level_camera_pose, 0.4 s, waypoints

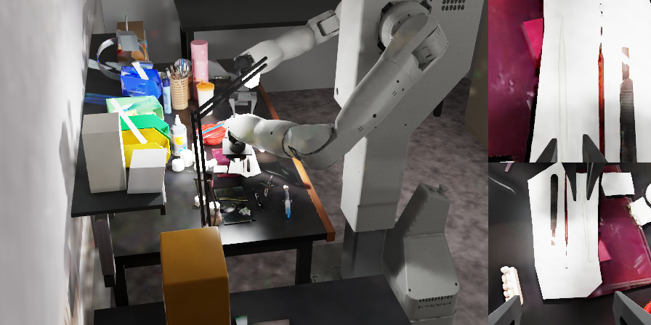R -4 1011 2045, 0 67 -74, -100 0 0, 59. L -24 1098 1885, -1 86 50, 100 0 2, 16. Camera 1131, 0 51 86, 100 0 0
R499753761500567426400500500059 L494775721499586550600500502016

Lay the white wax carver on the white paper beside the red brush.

R499753761500567426400500500060 L495765714499582557600501501038
